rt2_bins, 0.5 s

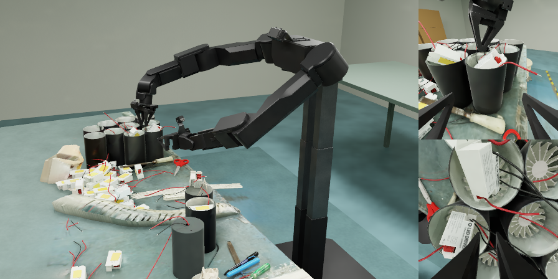R 547 -396 171, 16 15 -98, 72 -70 1, 22. L 465 -282 133, 47 -87 -12, -88 -47 -1, 99. Camera 965 1698 866, -31 -89 -34, -94 33 0

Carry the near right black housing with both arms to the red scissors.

0 128 128 116 128 128 128 196 130 120 128 134 131 128 1
